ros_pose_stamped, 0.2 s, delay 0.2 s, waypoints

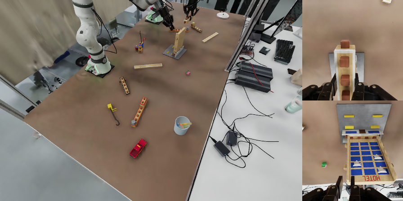R 428 -33 257, 61 -2 -79, 7 100 3, 20. L 498 168 269, -1 -19 -98, 99 -10 1, 32. Camera 850 -1135 850, -29 50 -82, 87 49 -1
right_pose: {position: {x: 0.4285, y: -0.0331, z: 0.2569}, orientation: {x: 0.038, y: 0.946, z: 0.004, w: 0.322}}
right_gripper: {position: 0.0197}
left_pose: {position: {x: 0.4981, y: 0.1682, z: 0.2691}, orientation: {x: 0.739, y: 0.666, z: -0.070, w: 0.068}}
left_gripper: {position: 0.0322}

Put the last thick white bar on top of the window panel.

right_pose: {position: {x: 0.4185, y: -0.0910, z: 0.2599}, orientation: {x: 0.036, y: 0.951, z: -0.007, w: 0.308}}
right_gripper: {position: 0.0456}
left_pose: {position: {x: 0.5002, y: 0.1080, z: 0.2741}, orientation: {x: 0.731, y: 0.677, z: -0.062, w: 0.058}}
left_gripper: {position: 0.0000}
